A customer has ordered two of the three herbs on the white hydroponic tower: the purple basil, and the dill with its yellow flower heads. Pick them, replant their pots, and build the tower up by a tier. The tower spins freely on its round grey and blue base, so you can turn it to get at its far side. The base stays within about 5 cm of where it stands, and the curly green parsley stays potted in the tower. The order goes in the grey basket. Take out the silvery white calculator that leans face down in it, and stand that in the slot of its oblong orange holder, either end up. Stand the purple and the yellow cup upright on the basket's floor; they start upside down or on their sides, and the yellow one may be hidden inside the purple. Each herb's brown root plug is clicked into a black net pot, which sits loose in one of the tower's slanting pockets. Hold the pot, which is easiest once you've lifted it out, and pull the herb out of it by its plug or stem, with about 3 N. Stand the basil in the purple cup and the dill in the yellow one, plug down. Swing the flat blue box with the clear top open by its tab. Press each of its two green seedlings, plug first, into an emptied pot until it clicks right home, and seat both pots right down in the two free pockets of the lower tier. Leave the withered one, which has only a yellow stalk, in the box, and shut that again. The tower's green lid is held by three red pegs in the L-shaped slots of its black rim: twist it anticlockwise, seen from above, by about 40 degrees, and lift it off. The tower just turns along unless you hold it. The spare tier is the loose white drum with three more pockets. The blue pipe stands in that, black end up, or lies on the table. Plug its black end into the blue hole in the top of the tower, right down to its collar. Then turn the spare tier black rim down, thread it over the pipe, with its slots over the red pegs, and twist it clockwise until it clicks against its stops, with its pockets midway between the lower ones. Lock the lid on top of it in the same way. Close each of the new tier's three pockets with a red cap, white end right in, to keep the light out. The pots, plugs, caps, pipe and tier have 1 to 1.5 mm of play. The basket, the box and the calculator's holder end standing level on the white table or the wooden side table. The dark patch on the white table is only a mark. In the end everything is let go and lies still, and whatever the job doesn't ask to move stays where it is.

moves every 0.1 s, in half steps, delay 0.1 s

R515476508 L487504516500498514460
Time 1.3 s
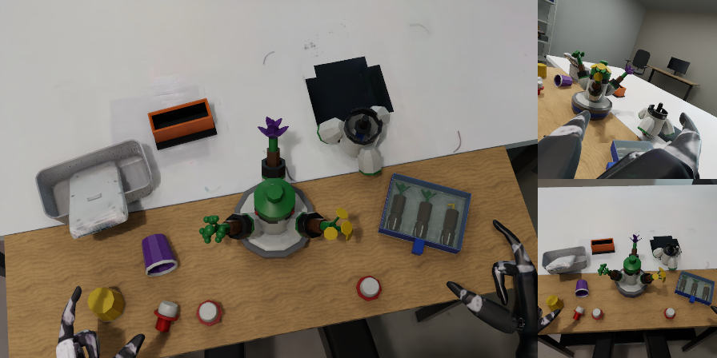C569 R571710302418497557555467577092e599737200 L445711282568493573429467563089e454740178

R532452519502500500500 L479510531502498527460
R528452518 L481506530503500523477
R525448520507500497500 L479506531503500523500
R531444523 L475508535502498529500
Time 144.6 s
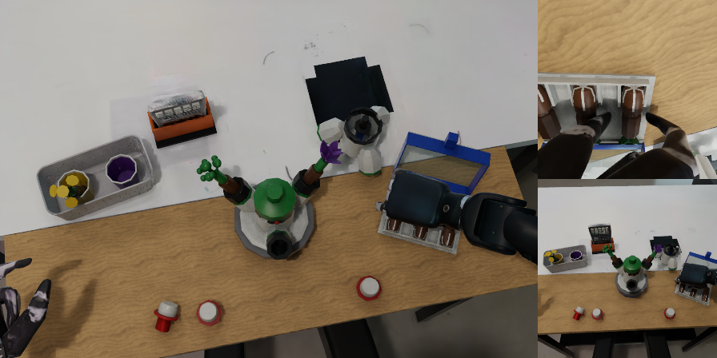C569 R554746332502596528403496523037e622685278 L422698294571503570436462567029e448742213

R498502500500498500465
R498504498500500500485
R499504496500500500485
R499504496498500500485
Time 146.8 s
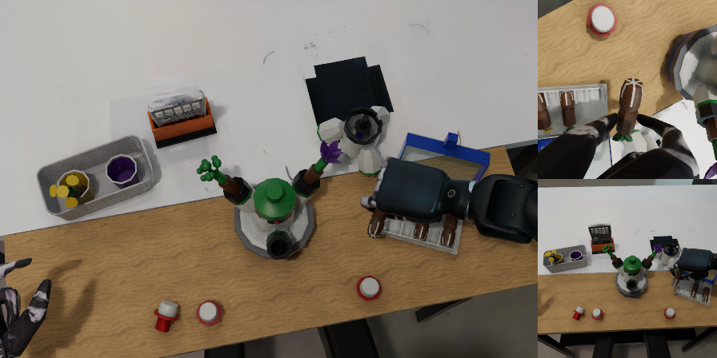C569 R538719322475596506407474526020e624672280 L422698294571503570436462567029e448742213

R462456484489500523490
R462460482487498522490 L493512477498510488500
R455456477482498528490 L486524456496520475500
R464466485489498523490 L481526463492512483500
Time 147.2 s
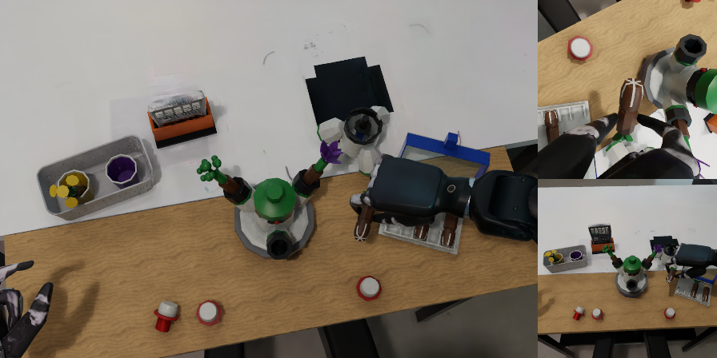C569 R531710319459591498413462530020e623672281 L422699290577496564439467572029e446742210

R462468484487498522490 L491520476490512482500
R455460477478498529490 L513510482492520475500
R449452478477498535490 L525508492488524472500e409460388
R450456481477498535490 L531522498481526475500e409454402
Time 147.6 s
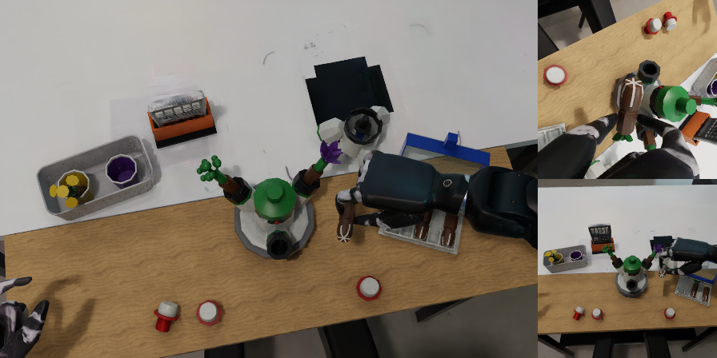C569 R523701315442580486421449535020e621675283 L425698287583480553444480580029e438739200

R454458483475498535490 L540518504483526475500
R456458485475498535490 L543508510485526476500
R459460490475498535490 L548498515488526474500e445466486
R461462490475498535490 L550494517490526474500
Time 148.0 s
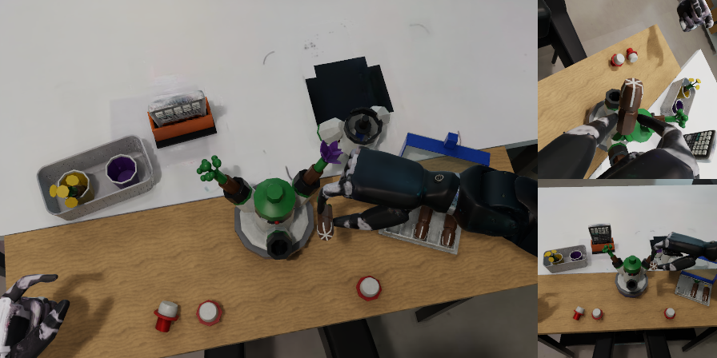C569 R516692313427564475433440543020e618679284 L432697289586468541455495589029e428734193

R462464494475498535490e471562502 L552494520490526474500
R462464494475498535490e465570501 L555490524492524473500e467480521
R464472497472498536490 L558484531492526475500
R466476497472498536490 L560482531494526475500
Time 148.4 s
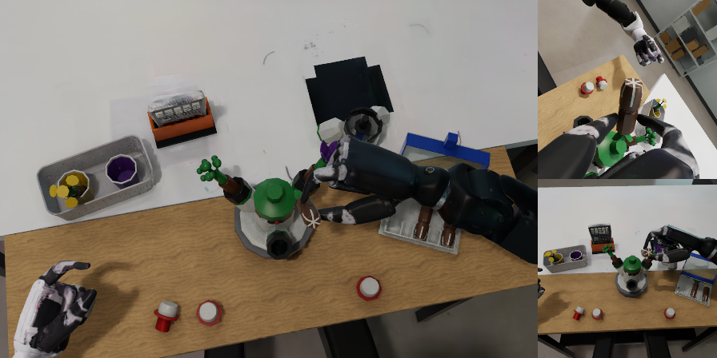C569 R510683313415540466447433552020e612688285 L443695292583452529472508596029e422730196

R471470504472498536490 L562478535494526473500
R473466506473498534490e451570493 L565478538494526471500e490494557
R474470510475498535490e445576490 L567476540494526473500
R475478508473498534490 L567474540494524473500
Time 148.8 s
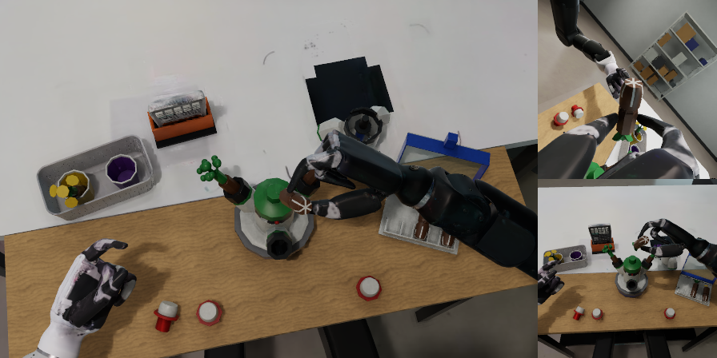C569 R505674315408510461465431564020e604699284 L455690300575435516493517598029e421730206

R479498503481498521490 L547480527499516482500
R485486506483498522490e456552485 L549482527498516484500e495492548
R488476514480498527490e446558482 L554480534495518479500e496488556
R486488512480498525490 L552482532496516485500
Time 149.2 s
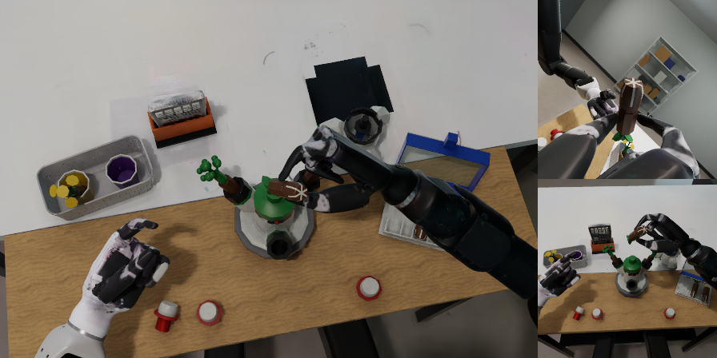C569 R503669317409491461476434571020e596707283 L465687305567426510507520598029e422730216

R483496508481498521490 L550476534498516484500
R490486513480498525490 L555474540497516479500e513492565
R492480515482500526490e440548479 L559476539497516481500e506486566
R491484519482500524490e431550476 L559472541498516486500
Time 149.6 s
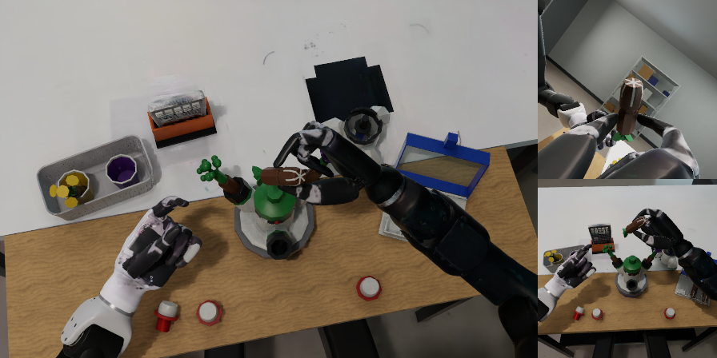C569 R502666320411476462484438577020e589713281 L473683311558419506518520596029e425729226

R489490519480498525490 L558470545498514486500
R487496516480496523490 L556470545498512486500
R495488521480498525490 L557468541498512488500e516476569
R498484524482500524490e432528478 L553470538499510490500e505468565
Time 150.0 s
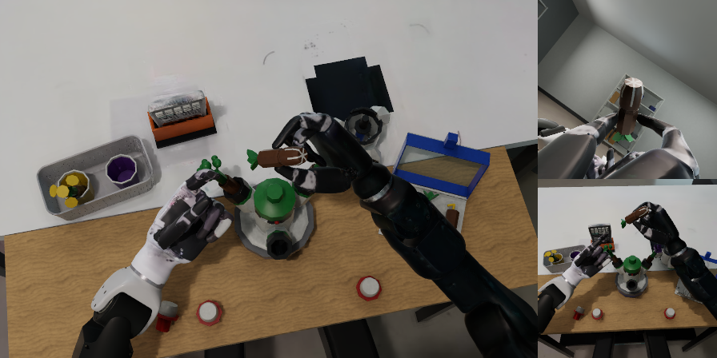C569 R501663324416458464491445583020e579719278 L482678319549413504528520594029e429727237

R499488522485500522490e429528475 L547472535501508496500
R492498513486496516490 L530478527
R488508502491496507490 L526478516501504496500
R494504501e470512485 L523480511e496478528
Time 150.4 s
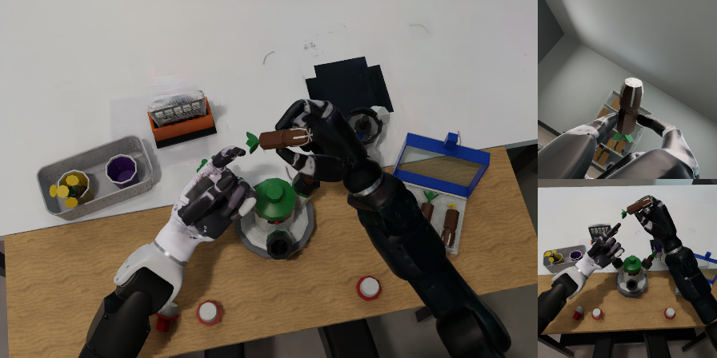C569 R501661327421448467497451587020e570722276 L489673324546411502532519593029e430722246

R500504502e470514483 L521482509e490474525
R496506499 L517484507
R492508497 L509484507500500500500
R496506499 L509488505
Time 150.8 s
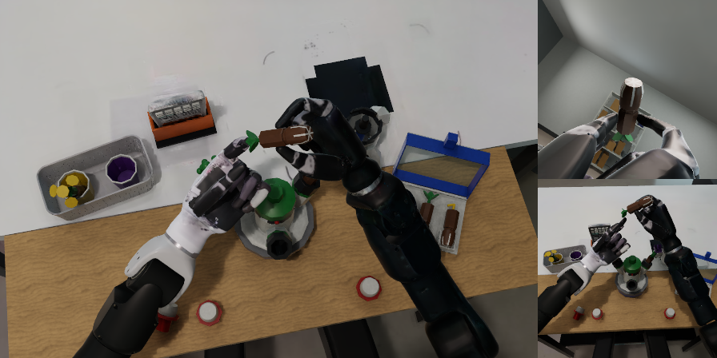C569 R501660327422447468497451587020e566723274 L492670326546411503532519593029e430720250

R498506500e480510487 L511490506
R498506500e476510486 L514490504500502498500e496484516
R498504498 L510490503e492484513
R494504497 L506496501
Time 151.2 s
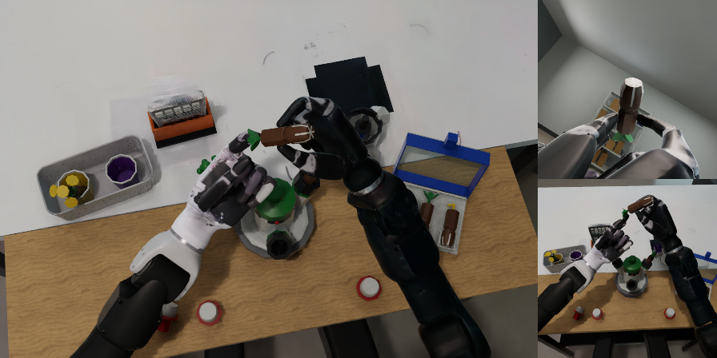C569 R501661327422447468497451587020e565724273 L494669326545411502534519592029e430719251

R498504500
hold
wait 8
L508486501496496499500
L516474500492492497500
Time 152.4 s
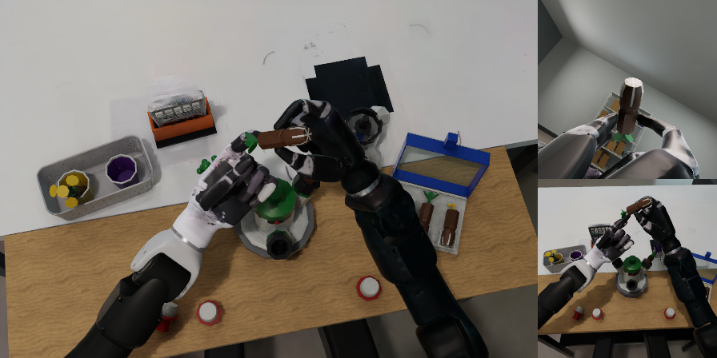C569 R501661327422447468497452587020e564724273 L494668327546411504532521593029e430718252

L523466495495492495500
L525466494497496495500
L519472497
L512474500
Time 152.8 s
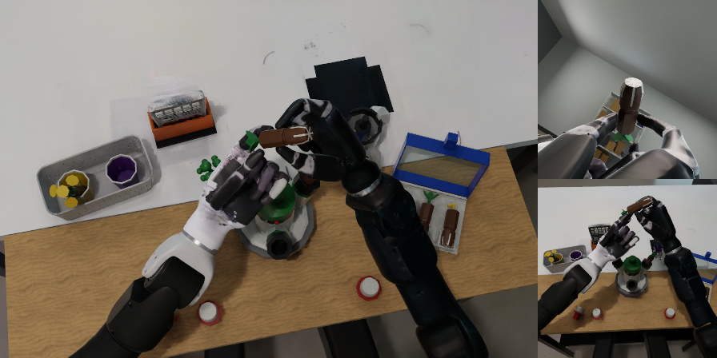C569 R502661327422447468497452587020e564724273 L497663327544411509529524593029e433718254

L506484501
L504492501
L502498500500500498469
L502498500498498498469
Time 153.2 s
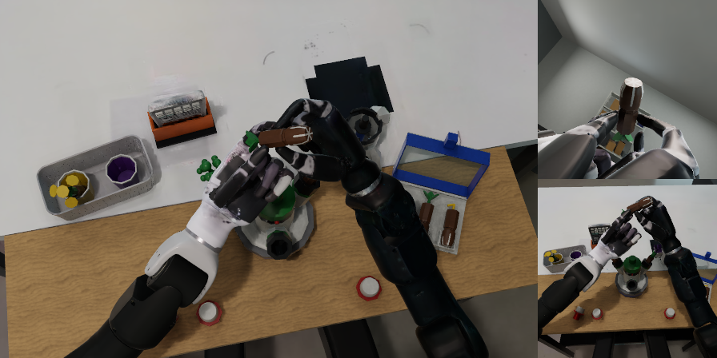C569 R502661328422447468498452588020e564724273 L498661327544410509529523593020e433717256

L502500500498498498484
L500500502498500498484
L500500500500500500484
hold
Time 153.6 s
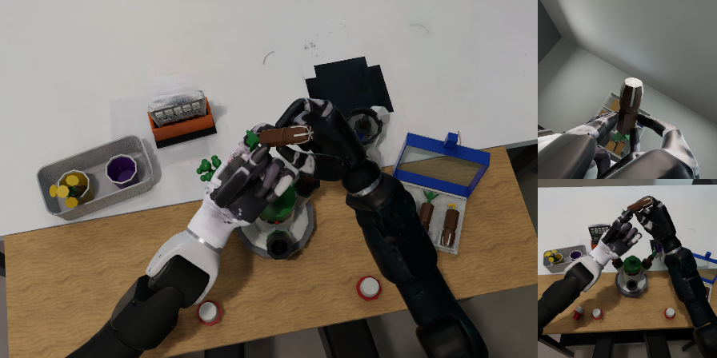C569 R502661328422446468498452588020e564724273 L498661327543410509529523593020e434717256

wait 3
R498500500500500500518
R498500500500500500518
R498500500500500500514
hold
R504498501
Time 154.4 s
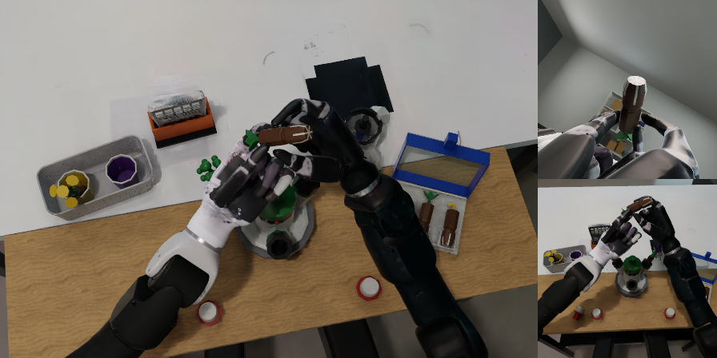C569 R501661327421447468497452587028e564724273 L498661327543410509528523593020e434717256

R504498501
hold
R525512510
R544526517
R564538520496506497500
R574542517493512495500e533528470
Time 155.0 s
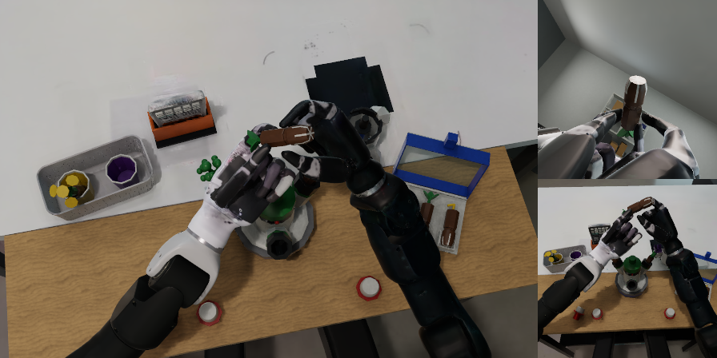C569 R508665329421447469498452588028e567726271 L498661327544410509529523593020e434717256

R565534510495510495500e523526469
R561530499492512497500
R564530491493514493500
R574530489493516493500
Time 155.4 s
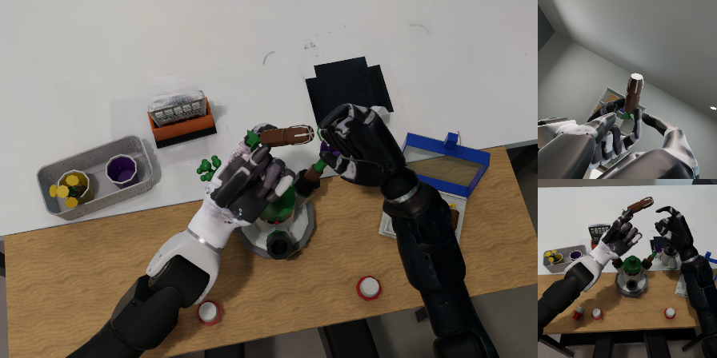C569 R518669328418448475502455589028e573730265 L498661327544410509529523593020e433717255

R580534494491520493500 L491506495507500507490
R578534489489520490500 L481512489514498516490
R579532487489520490500 L476518486515498524490
R581532488489520490500 L473524488513498524490
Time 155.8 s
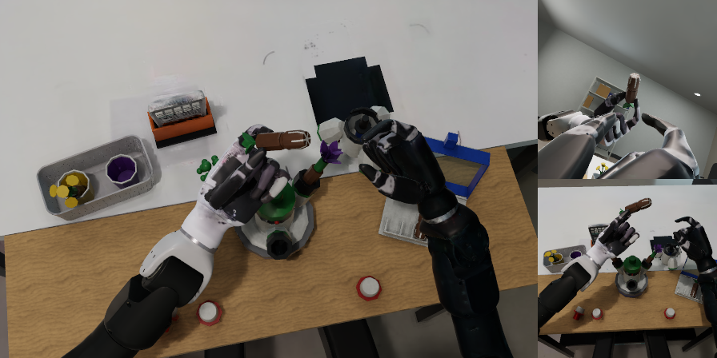C569 R534674326413451490512460591028e584734256 L495662324552414501525517595020e429715254

R581532488489518490500 L476524486515498524490
R579532487489518490500 L478524487515498524490
R579530487491518491500e544510448 L480524487515500524490
R579530487491518493500e542508446 L480524487515500524490
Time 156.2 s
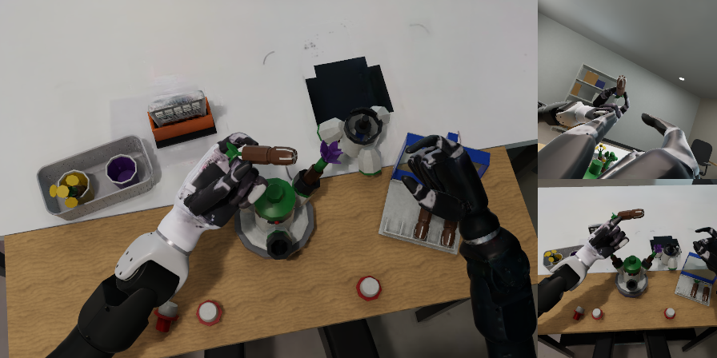C569 R547678325411455502520464591028e592736248 L492665322563422493523510597020e423713251

R575530485489518492500 L482524487513498524490
R575530485489518490500 L482522487513498524490
R579530485489518490500 L484522486515498524490
R577530487489518492500 L484524487515498524490
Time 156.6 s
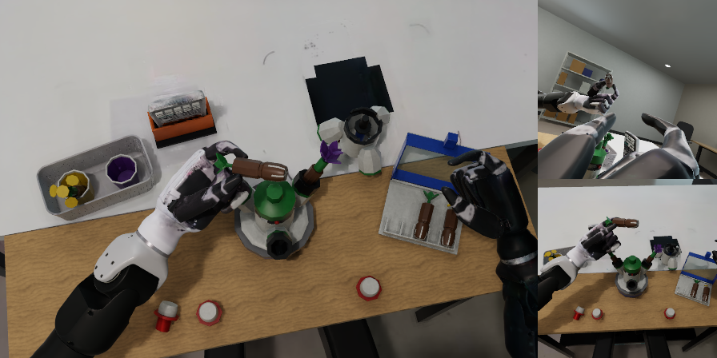C569 R560683322410460515529468590028e599737239 L489668319574434487520503598020e417710248

R575528487489518492500 L486522486515500524490
R575528485489518490500 L486522488515500524490
R575528485489518490500 L488520488515498524490
R548520491493512495500 L486522486516498527490
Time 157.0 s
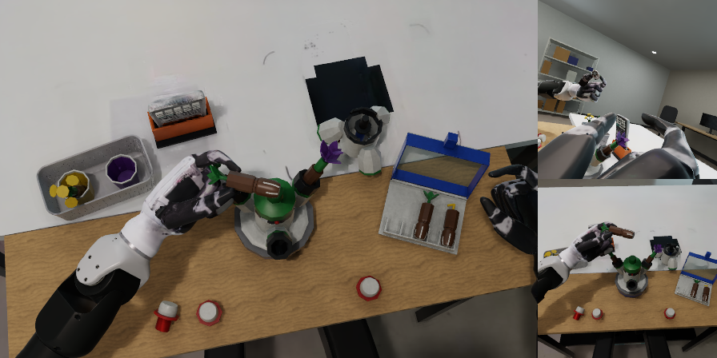C569 R576688319410466529539472588028e606736231 L487674316585451480519494598020e412706246

R519512495496504497500 L487524482522498531490
R504502499e517492492 L487526482523498534490
Re517492496 L487524482523498534490
R504500501 L488522482523498534490
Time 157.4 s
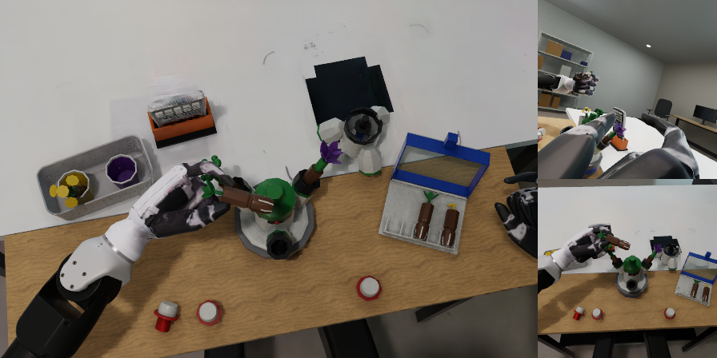C569 R577689319410467530539472588028e609735228 L485679313594476476520482596020e408702243

L490522482523498534490
L495522481523498534490
L499522480523498534490
L501522480523498534490
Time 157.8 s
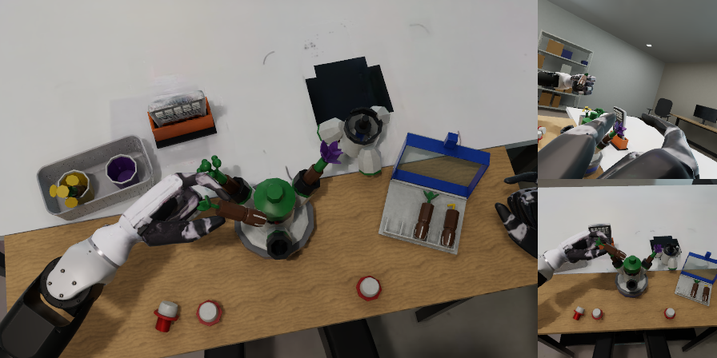C569 R577689319410467530539472588028e610735228 L485684309597502476524472593020e404698241

L501522482523498534490
L503520482521498533490
L505520482521500533490
Re510494498 L509522483523500534490
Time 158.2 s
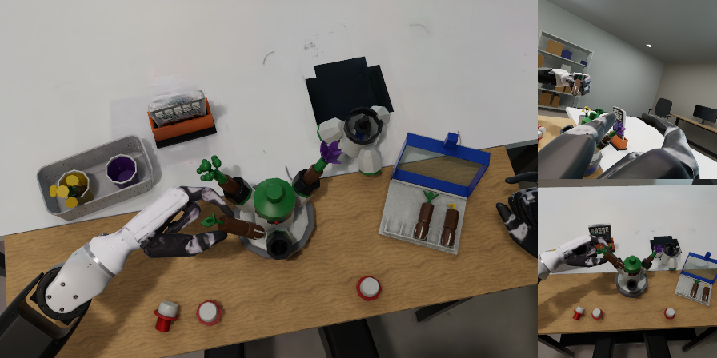C569 R577689319410467530539472588028e610734228 L485689306594529480530462588020e401694240

Re510494498 L510522485523498534490
L513522484523498534490
L515522482523498534490
L517522482522498531490
